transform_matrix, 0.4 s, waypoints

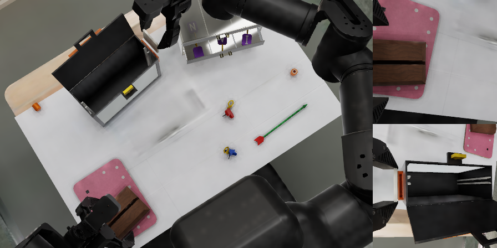R 536 -132 177, -7 41 -91, 99 16 0, 56. L 211 196 56, 8 -30 -95, -97 -23 0, 108. Camera 145 22 1338, 14 -9 -99, -54 -84 0
right matrix: -0.142 0.988 -0.069 0.536 0.897 0.157 0.412 -0.132 0.418 -0.003 -0.908 0.177; gripper: 0.056
left matrix: 0.216 -0.973 0.076 0.211 -0.926 -0.229 -0.301 0.196 0.311 -0.005 -0.951 0.056; gripper: 0.108

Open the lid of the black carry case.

right matrix: -0.138 0.988 -0.070 0.535 0.899 0.154 0.409 -0.128 0.415 -0.006 -0.910 0.171; gripper: 0.015
left gripper: 0.107
